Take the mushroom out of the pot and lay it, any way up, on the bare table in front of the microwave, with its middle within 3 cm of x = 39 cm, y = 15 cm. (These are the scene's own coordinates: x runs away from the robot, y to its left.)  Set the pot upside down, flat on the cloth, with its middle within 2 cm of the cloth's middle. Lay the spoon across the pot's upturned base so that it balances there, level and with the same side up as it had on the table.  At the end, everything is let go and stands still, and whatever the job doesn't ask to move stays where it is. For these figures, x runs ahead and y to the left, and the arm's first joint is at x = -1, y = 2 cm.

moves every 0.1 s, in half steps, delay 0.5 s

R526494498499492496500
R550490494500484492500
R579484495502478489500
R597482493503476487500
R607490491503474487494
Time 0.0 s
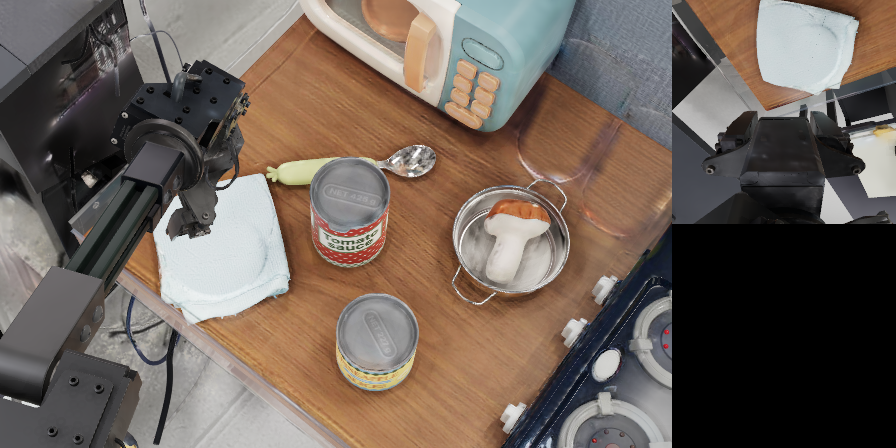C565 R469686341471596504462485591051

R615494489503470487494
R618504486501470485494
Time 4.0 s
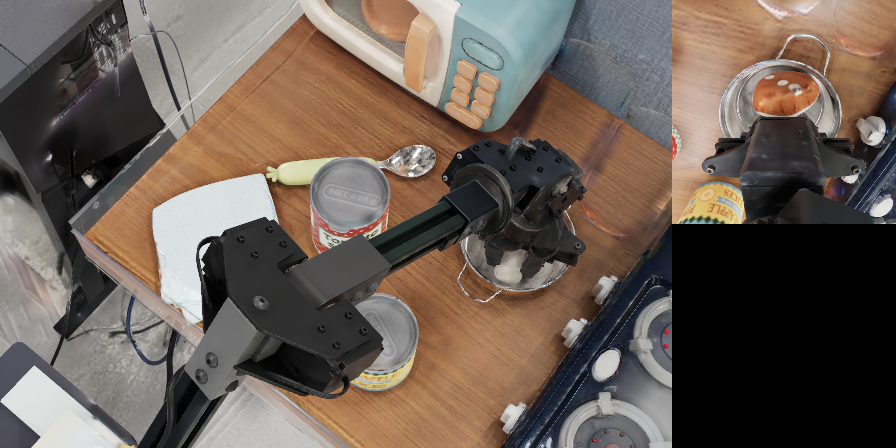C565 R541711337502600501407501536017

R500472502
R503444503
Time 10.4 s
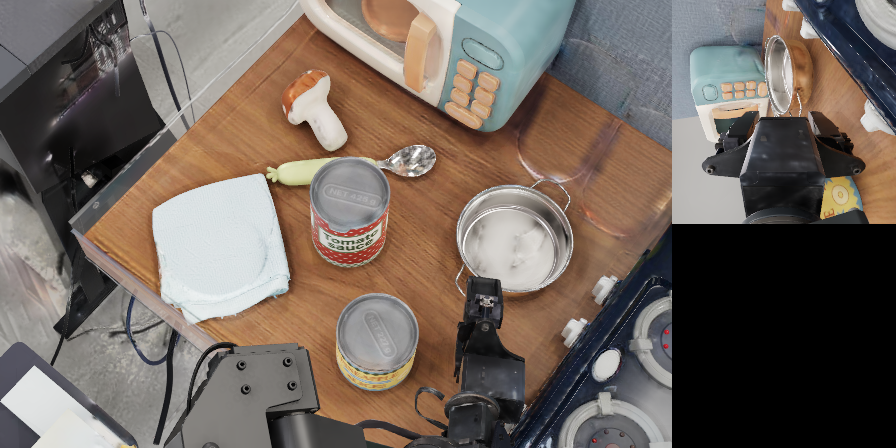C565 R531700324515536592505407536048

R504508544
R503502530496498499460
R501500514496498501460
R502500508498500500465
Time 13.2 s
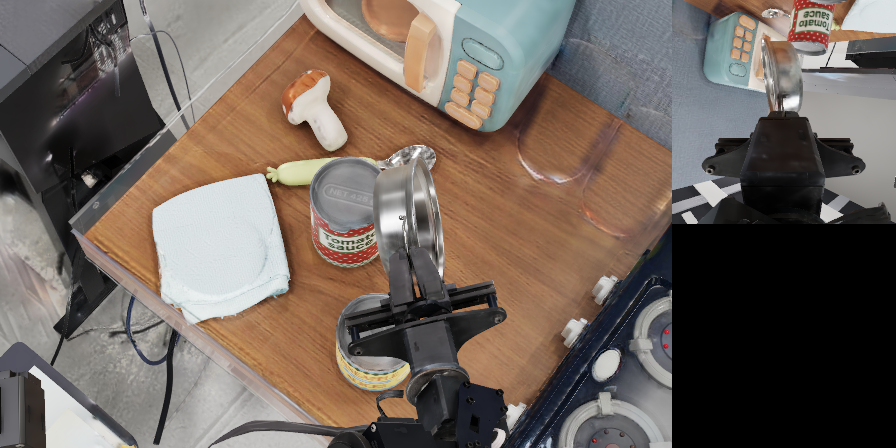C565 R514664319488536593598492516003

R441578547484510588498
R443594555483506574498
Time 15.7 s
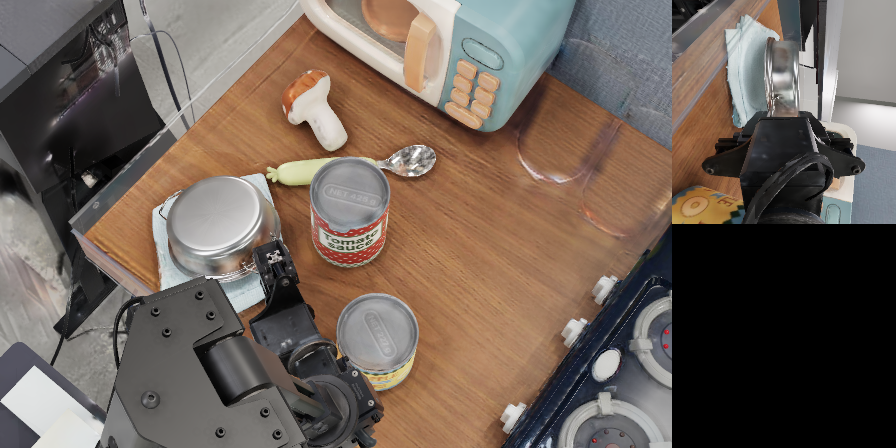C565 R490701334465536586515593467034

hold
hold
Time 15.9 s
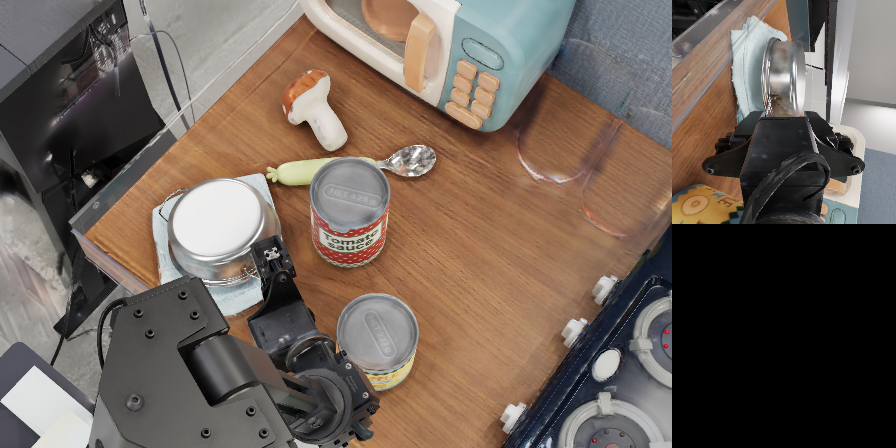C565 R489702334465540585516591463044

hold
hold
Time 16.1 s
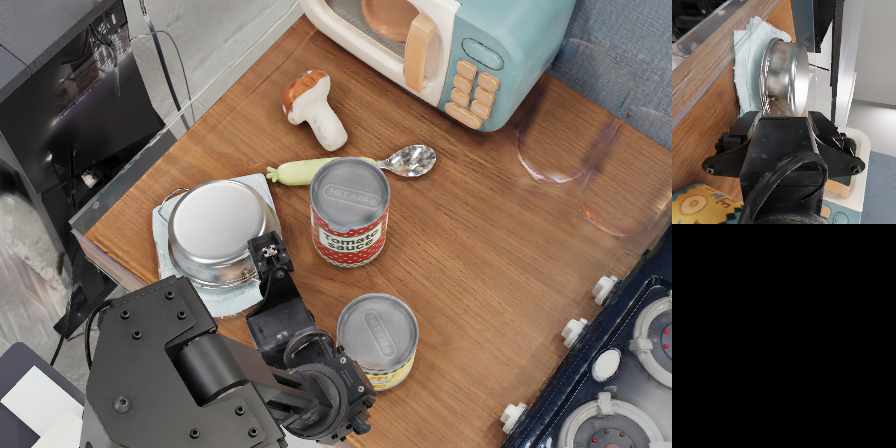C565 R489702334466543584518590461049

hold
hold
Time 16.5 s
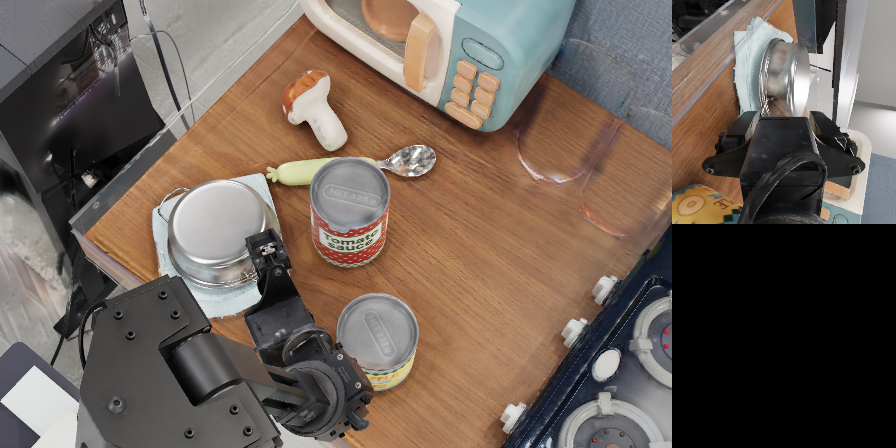C565 R489702334466543583518590461050

R513500460
R515492461502500501500
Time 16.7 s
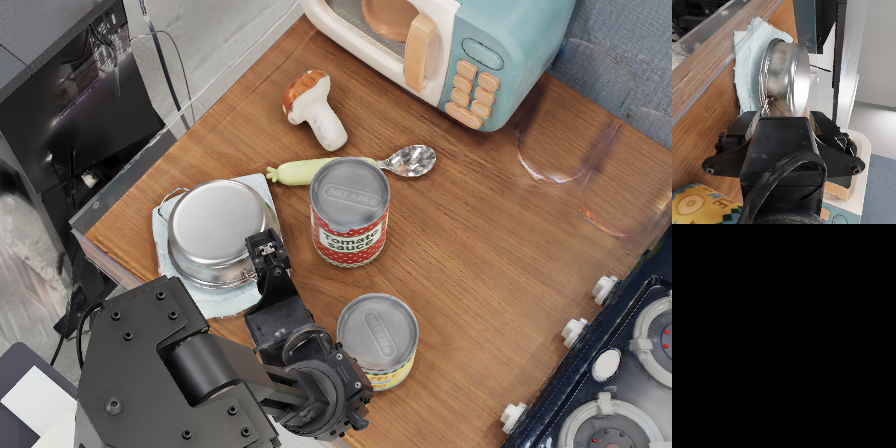C565 R489702334466544583519590461050

R512484466
R497468497502488493500
R483456523500476484500
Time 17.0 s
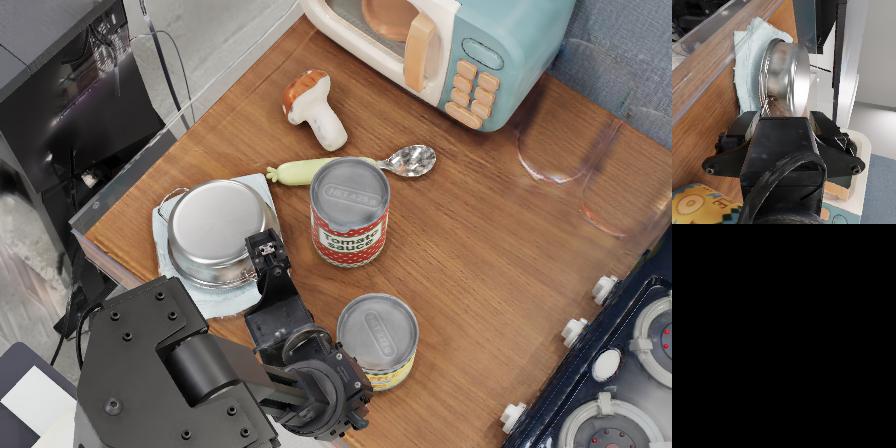C565 R488702334463545582521589460050

R475446543502450465495
R472444556502430450495
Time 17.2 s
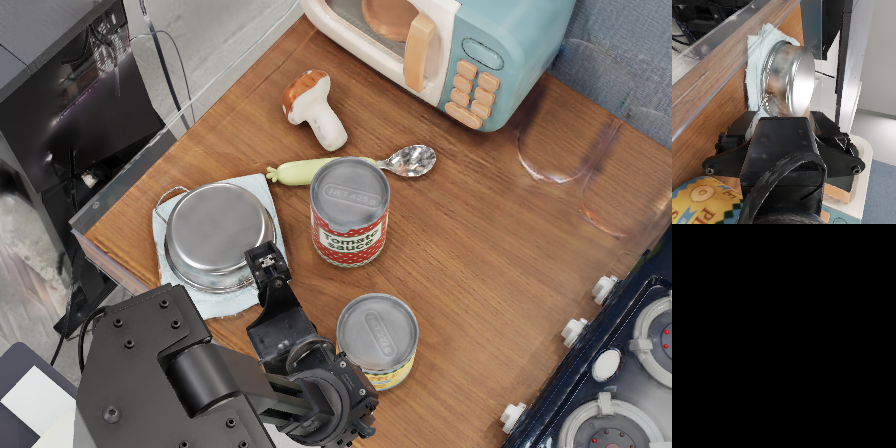C565 R490702330463545581522589460050

R475458551505418445495
R475474541504412448500
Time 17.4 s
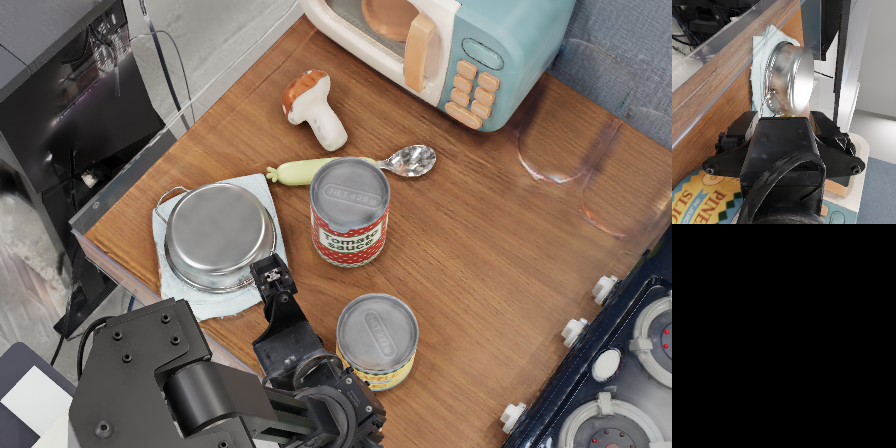C565 R490700328462546580523589460050

R483490533501412451500
R487500530499410451500
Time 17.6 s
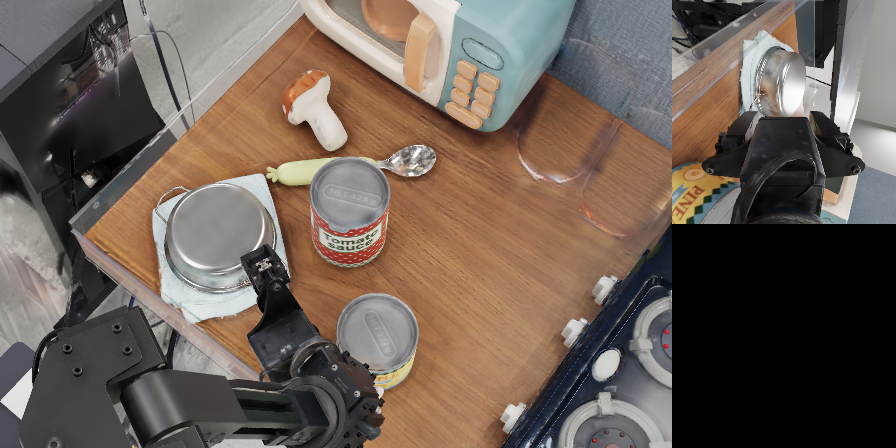C565 R488695331455551573537586463049

R492508529501410451500
R494514528499412451500
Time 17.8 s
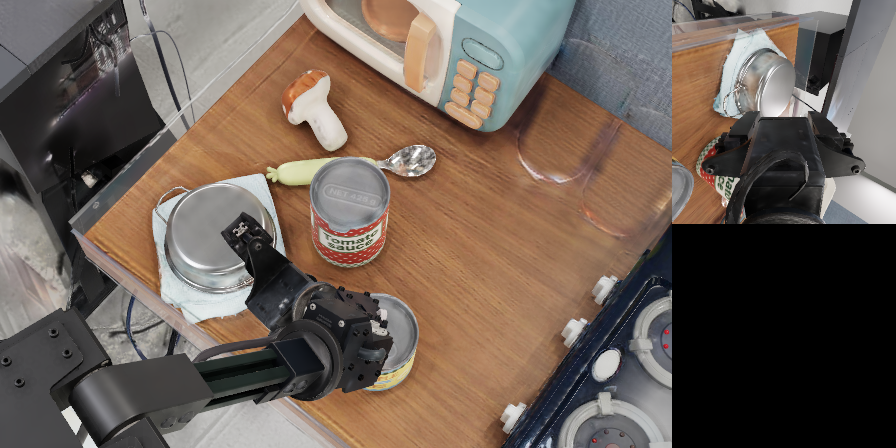C565 R486691336448561560562575477045

R497516532498412449500
R498518535496414450500
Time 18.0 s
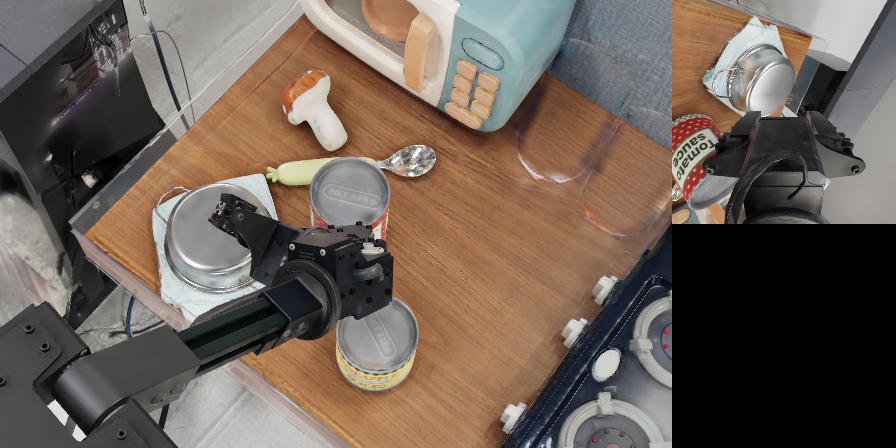C565 R485688339446572544579561498044

R499522539496414450494
R500524541498414449494
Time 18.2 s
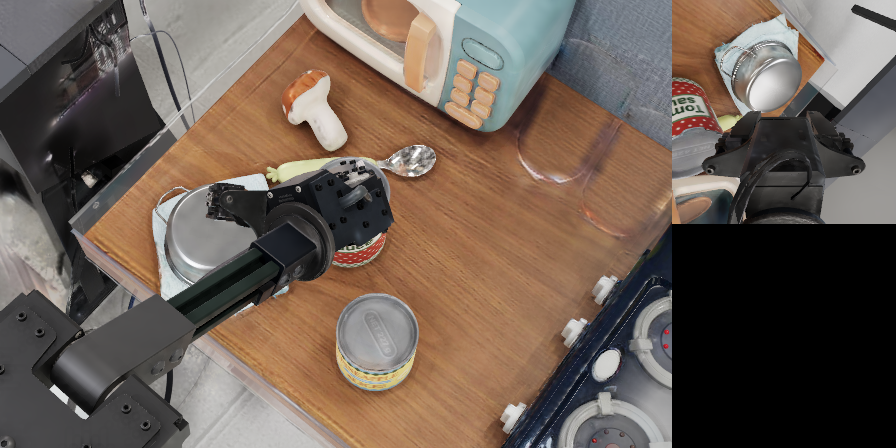C565 R485688342450583527587544524044

R502528543498414449495
R502528545498414449500
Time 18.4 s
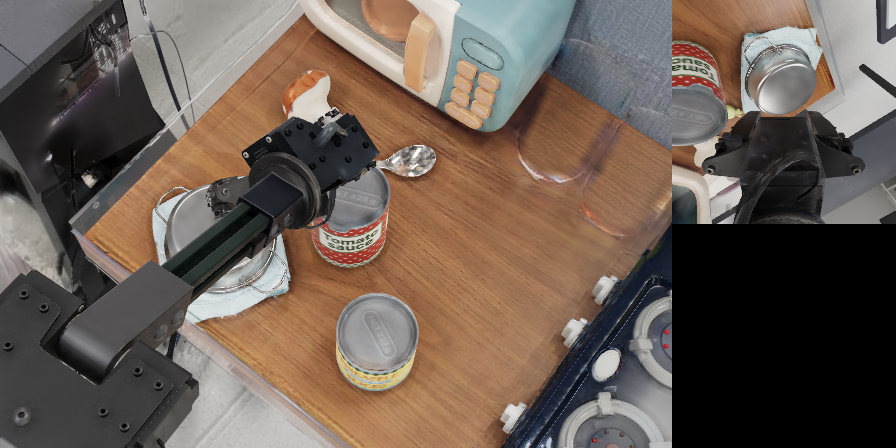C565 R485690344462592513583527549044

R501530539495422454500
R499530531493432461500
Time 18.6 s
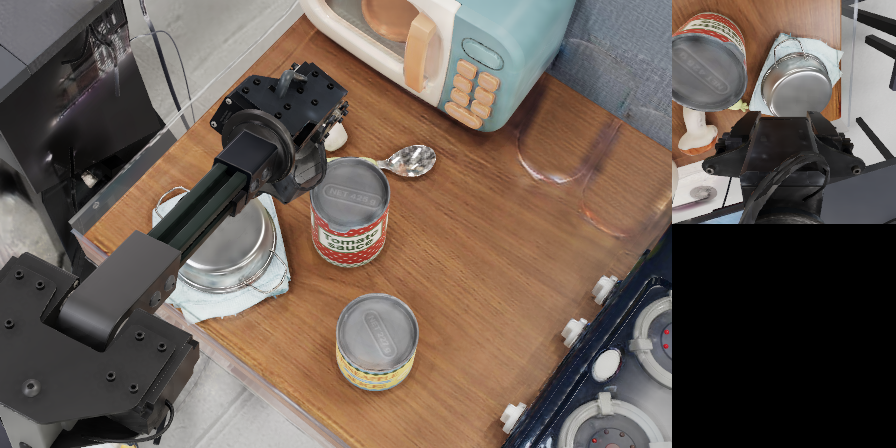C565 R486691347475597504573516567043

R497528523493448471500
R497526513493462479500
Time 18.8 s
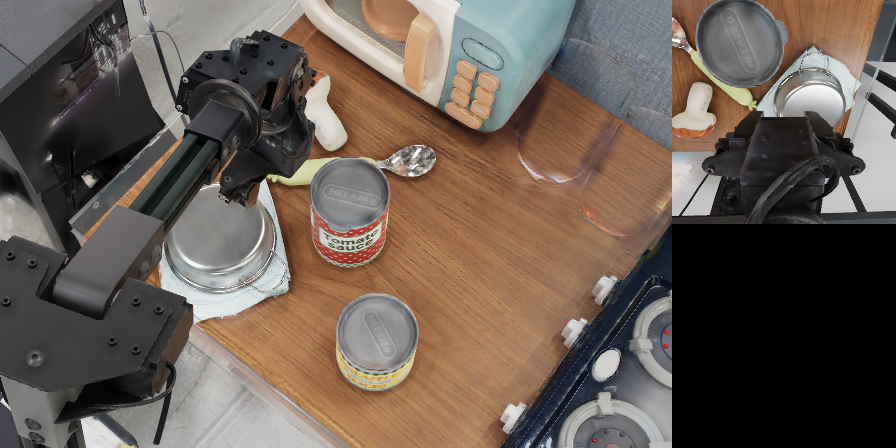C565 R487693350494600499551504586039

R497520503494478491500
R497514497496492499500
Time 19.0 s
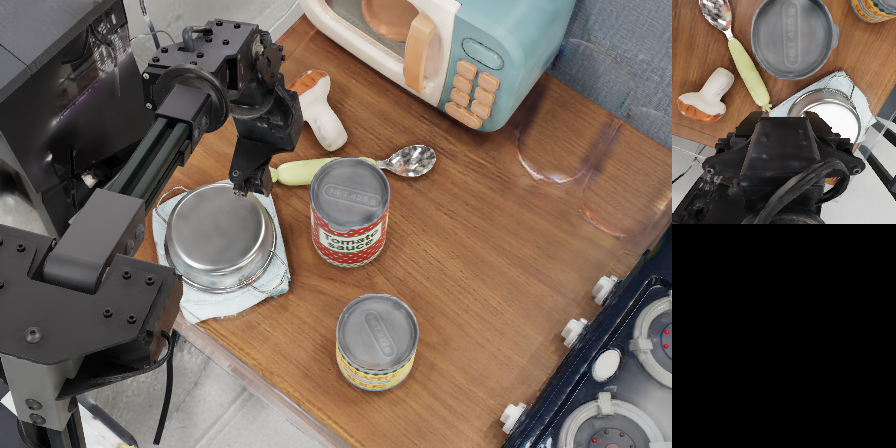C565 R488696355518598500519497598038

R499510494
R499510494
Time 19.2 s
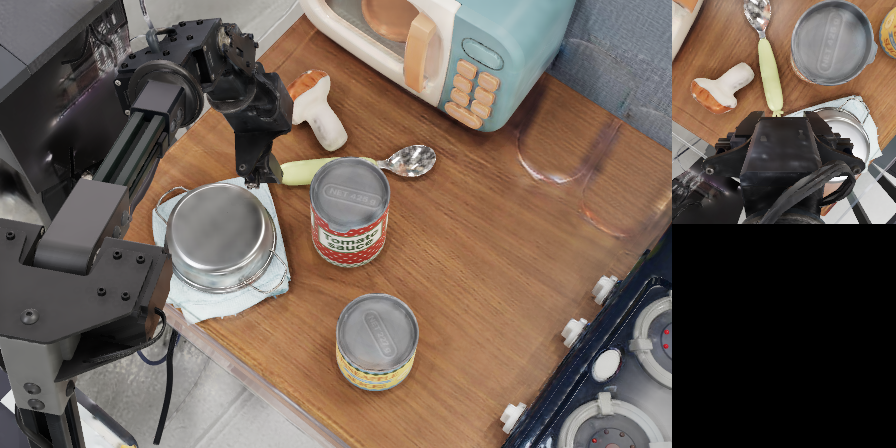C565 R489697358529595504500496600038

R499510494
R501510496
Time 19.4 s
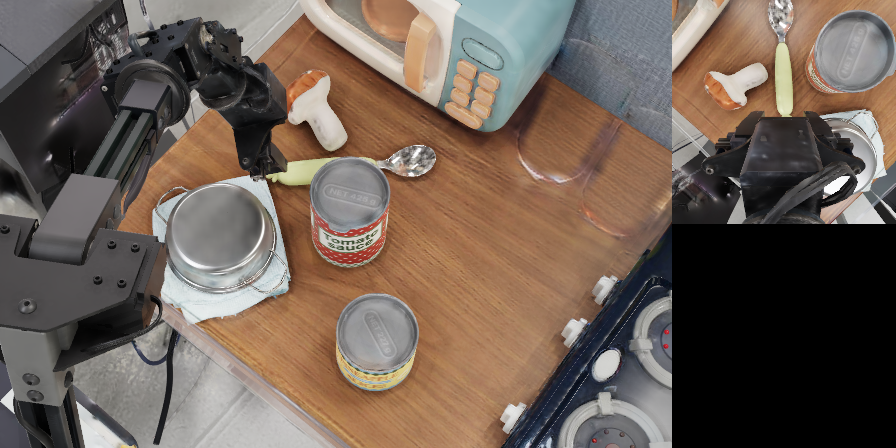C565 R489698359534594506491496600038

R500508498
R500506498
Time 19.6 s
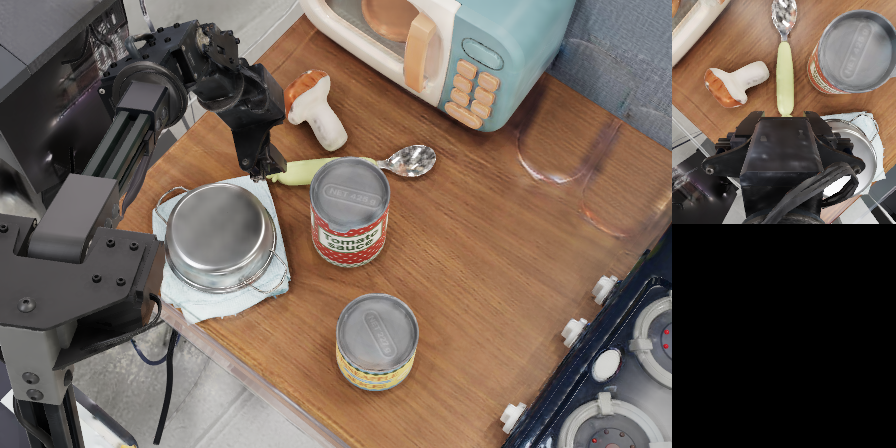C565 R489698359534594506491496600038

hold
hold
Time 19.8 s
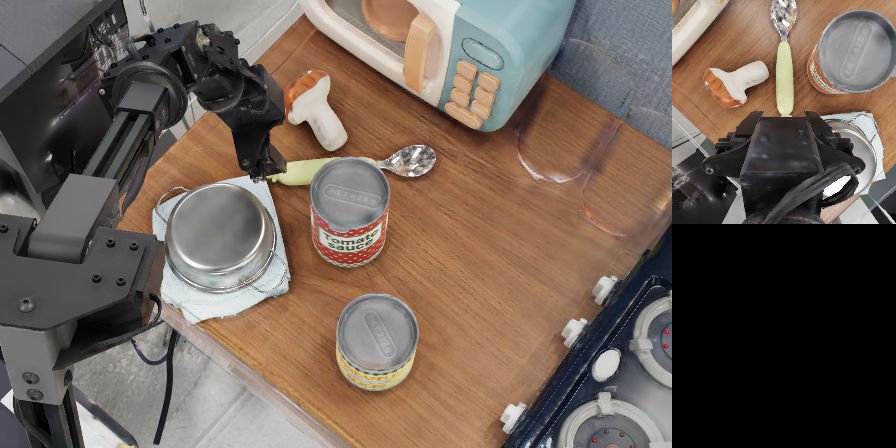C565 R489698359534594506491497600038

hold
hold
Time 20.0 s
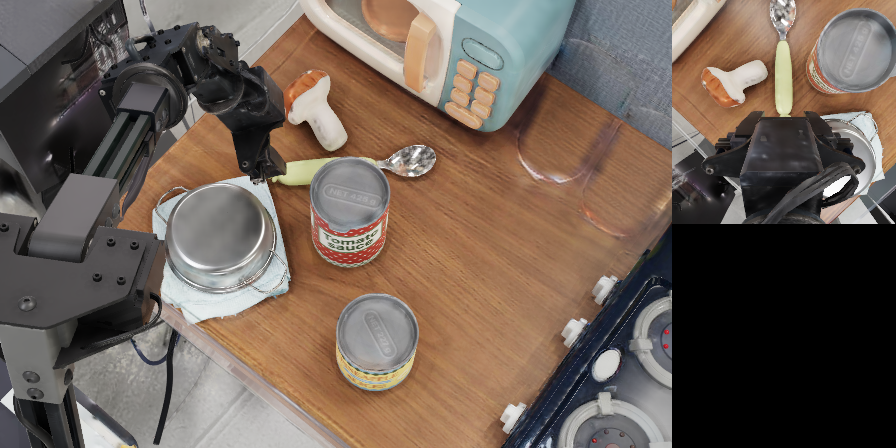C565 R489699359533594505491498600038

hold
R510516498
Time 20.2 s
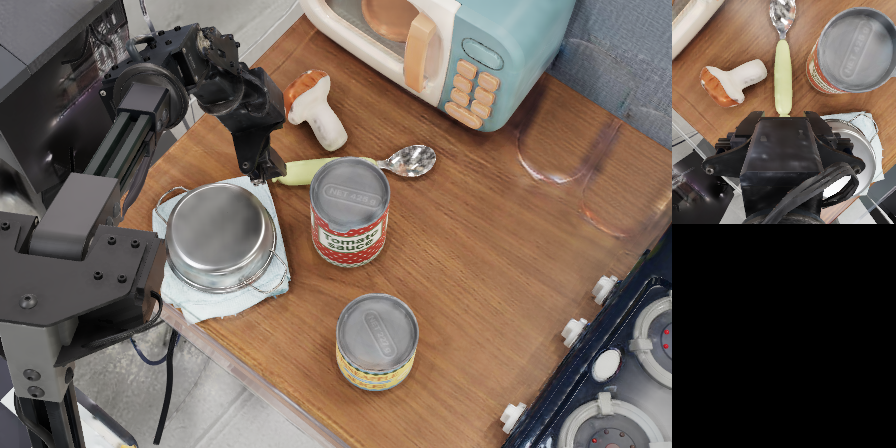C565 R489699359533594505490498600038

R520534497500504498500
R526546496498506499500
R528548497498506500500
R526542496500506500500
R524534496500506500500
R516516498500506500470
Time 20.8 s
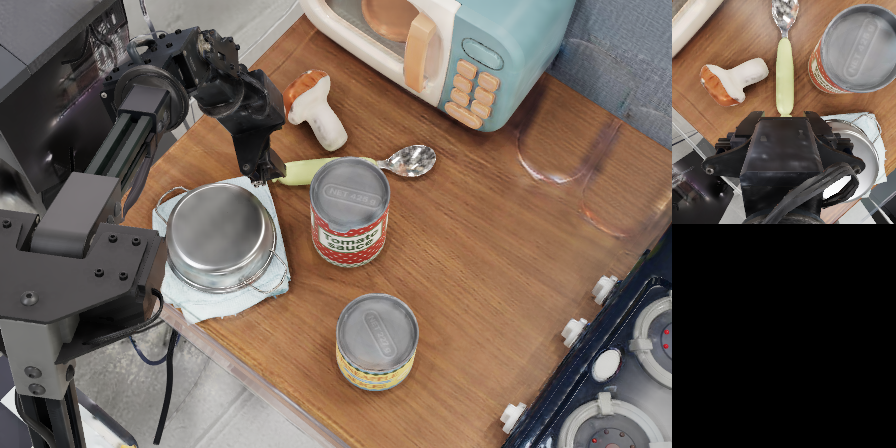C565 R489702359534594506488498599038

R510504498500506500470
R508498500502504500482
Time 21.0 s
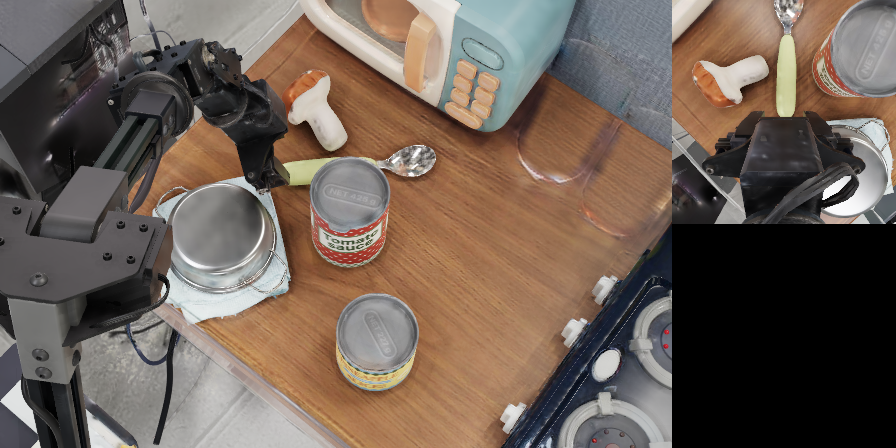C565 R490707360533594506487499599038

R509496502501504498487
R510498500501504498487
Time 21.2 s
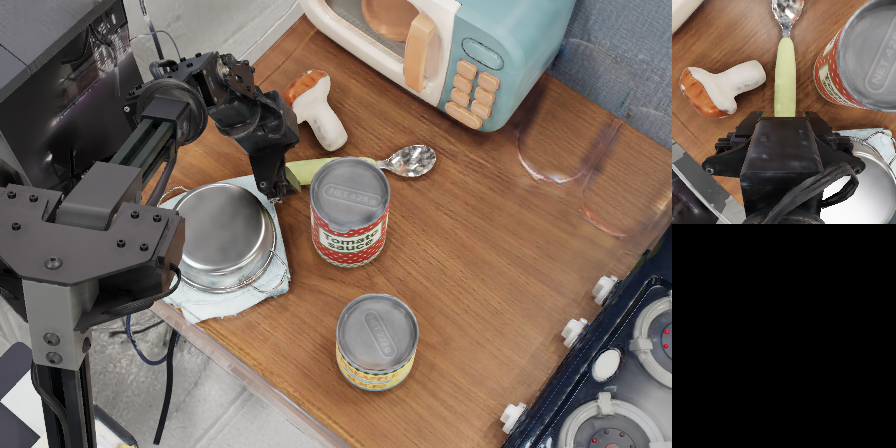C565 R492711360533594505488499599038

R508498500502504500487
R506498501
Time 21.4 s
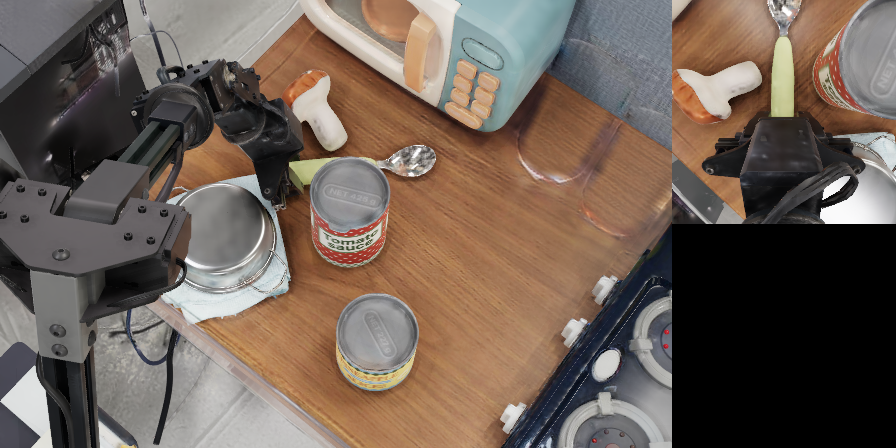C565 R492712359533594504488500599023

R504498501
hold
